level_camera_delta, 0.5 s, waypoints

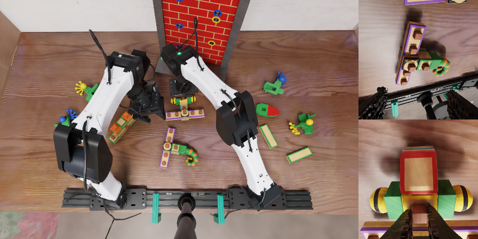R 8 805 386, 0 100 -3, 100 0 9, 13. L -86 709 261, 34 90 -27, 94 -33 8, 52. Camera 873, -1 94 34, 100 1 0

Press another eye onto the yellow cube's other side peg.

R504505502501506501487 L513512481507535506501
